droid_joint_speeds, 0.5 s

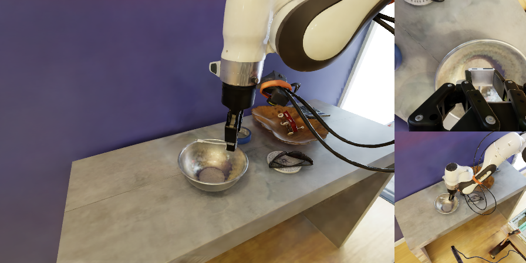R joints 31 35 15 -103 -15 138 14, 463 468 127, 2 1 -100, -67 74 -1, 37. Camera 145 751 425, 74 -41 -53, -50 -87 -2

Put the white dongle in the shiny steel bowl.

[0.02, 0.01, 0.00, 0.01, -0.01, 0.01, 0.02, 1.00]
